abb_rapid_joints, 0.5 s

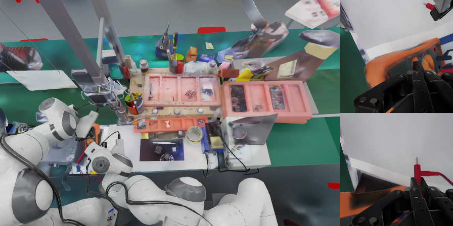R joints -86 -48 152 -99 14 164 -31, 313 340 50, 34 27 -90, -93 -3 -37, 8. L joints 17 -3 -6 -149 -12 138 -50, 396 409 112, -10 -15 -98, -93 36 4, 0. Camera 75 -38 1141, 40 0 -92, -3 -100 -1
T_ROB_R: MoveAbsJ [-86.3,-47.8,151.8,-99.4,14.4,164.4,-31.4], vmax, fine, tool0;
T_ROB_R: g_MoveTo 7.9;
T_ROB_L: MoveAbsJ [17.1,-3.1,-6.0,-148.9,-12.1,138.4,-49.6], vmax, fine, tool0;
T_ROB_L: g_MoveTo 0.0;

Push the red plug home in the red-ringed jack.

T_ROB_R: MoveAbsJ [-83.3,-44.8,151.9,-111.7,10.2,191.8,-41.0], vmax, fine, tool0;
T_ROB_R: g_MoveTo 0.4;
T_ROB_L: MoveAbsJ [16.9,-0.9,-6.2,-150.1,-12.7,142.3,-49.0], vmax, fine, tool0;
